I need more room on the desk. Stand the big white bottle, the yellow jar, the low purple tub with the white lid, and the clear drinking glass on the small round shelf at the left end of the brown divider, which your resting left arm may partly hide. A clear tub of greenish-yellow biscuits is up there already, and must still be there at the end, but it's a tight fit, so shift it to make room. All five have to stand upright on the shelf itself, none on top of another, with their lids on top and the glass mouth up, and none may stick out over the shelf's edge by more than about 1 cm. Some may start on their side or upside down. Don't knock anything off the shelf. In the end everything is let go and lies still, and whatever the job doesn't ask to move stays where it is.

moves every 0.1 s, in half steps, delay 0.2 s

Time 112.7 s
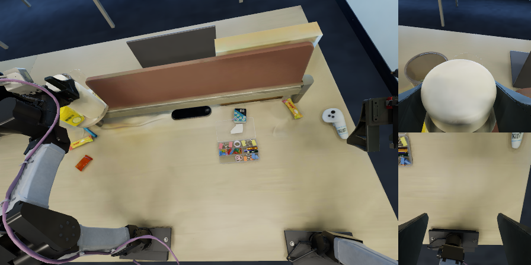C567 R584602278498589546600500503087 L359598342474496596597499526073

L484536505496498504490
L484572505486498497490
L486536503492498499490
L488504501498496502490
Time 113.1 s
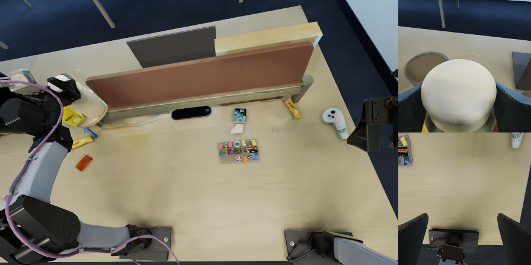C567 R584602278498589546600500503087 L359599343474494596597499526073

L486504501
L488506501
L488506501
L488506501
L488506501
L488506501
L488506501
L488504501
L488504501
L490504501
L490504501
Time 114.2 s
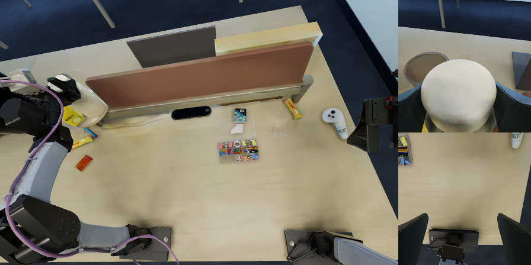C567 R584602278498589546600500503087 L359599343474494596597499526073

L490504501
L490504499
L492504499
L492504499
L492504499
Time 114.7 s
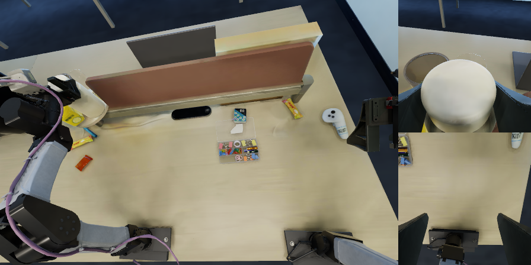C567 R584602278498589546600500503087 L358599343474494596597500526073

L492504497
L492504497
L492504497
L492504497
L492504497
L492504497
L494504498
L494504500
L496504500
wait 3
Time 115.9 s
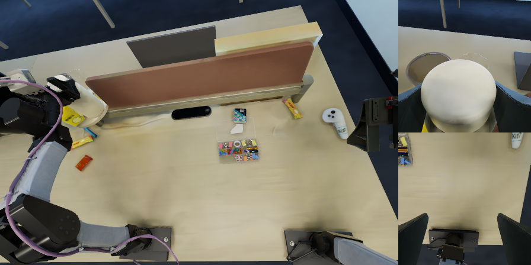C567 R584602278498589546600500503087 L358599343473494596596500527073

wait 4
L504496496500500500514
L509490493500500502514
L509490493500500502512
L518488497
L518464495
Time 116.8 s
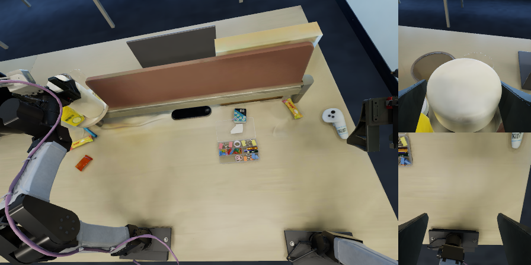C567 R584602278498589546600500503087 L356599343471494596596502529086

L519438491
L521404490506504498500
L523376488512504501500
L532384456512506501500
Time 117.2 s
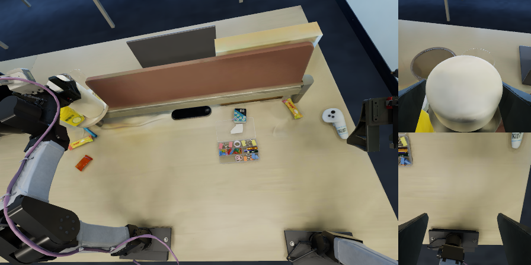C567 R584602278498589546600500503087 L356598343471501596596501529086

L542406423510506499500
L550416406510508499500
L556422402510510499500
L554442426508510499500
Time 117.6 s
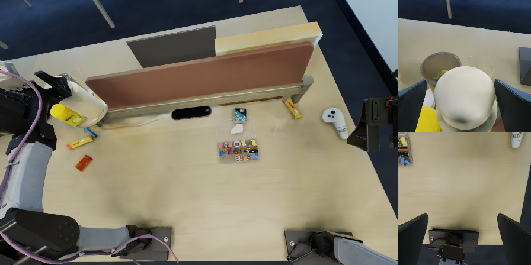C567 R584602278498589546600500503087 L356589335469501595595502531086

L554466448506512496500
L548486472502514496500
L541496483500514494500
L535482495506512496500
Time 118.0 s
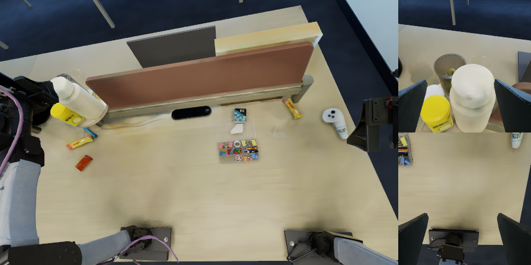C567 R584602278498589546600500503087 L359582326468498595595502532086

L532468503512512499500
L532470503510512499500
L532478503508512497500
L534482501506512496500
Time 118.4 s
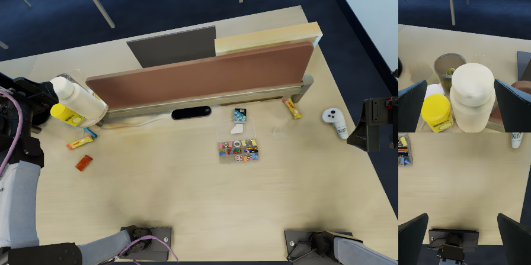C567 R584602278498589546600500503087 L358581326468496595595503532086

L532482501506512496500
L532482501506512496500
L534482501506512496500
L532482501506512496500
L534482501506512496500
L534482503506512496500
L534482501506512496500
L532482501506512496500
L532482501506512496500
L532482501506512496500
L532482501506512496500
L534482501506512496500
L530484500504510496500
L526486500504508496500
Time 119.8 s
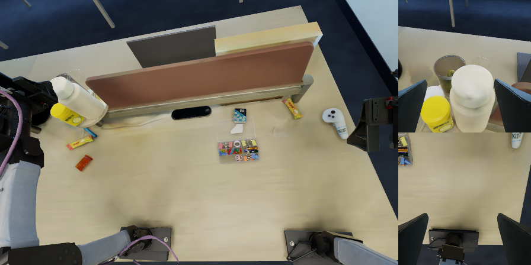C567 R584602278498589546600500503087 L359581326469496595595503531086

L522484498504506496500
L522484498504506496500
L522484498504506496500
L522484498504506496500
L522484498504506496500
L518486497504504498500
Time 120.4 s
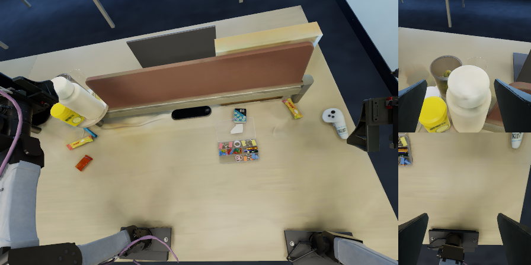C567 R584602278498589546600500503087 L360581326471496595596501529086

done
